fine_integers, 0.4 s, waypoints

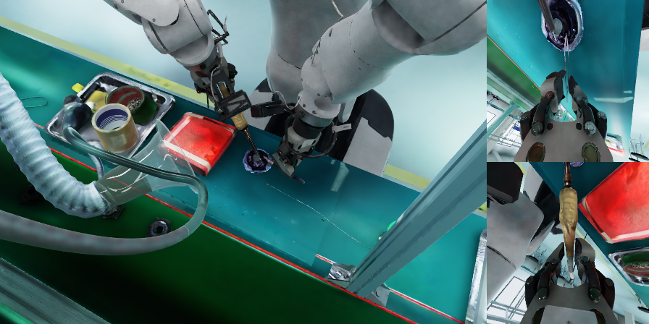R 147 -127 112, -32 17 -93, 67 -66 -35, 19. L 229 67 45, 31 -14 -94, -83 45 -34, 5. Camera 659 176 736, -49 -24 -84, -45 89 0
14737,-12672,11230,-26036,-11200,3408,1882,22886,6711,4462,-14961,25022,-4248,484

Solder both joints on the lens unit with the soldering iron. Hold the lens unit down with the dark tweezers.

14559,-12761,10630,-26133,-10985,3460,0,22949,6580,4408,-14933,25038,-4255,0
